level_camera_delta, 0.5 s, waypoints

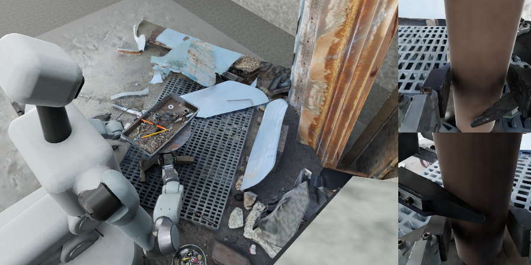R -153 1385 891, -19 33 92, 98 0 20, 48. L -148 1352 881, 93 26 -26, -27 -1 -96, 48. Camera 1466, 1 80 60, 100 -2 0

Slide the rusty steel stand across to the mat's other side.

R477483515504499501456 L489489516501498497456
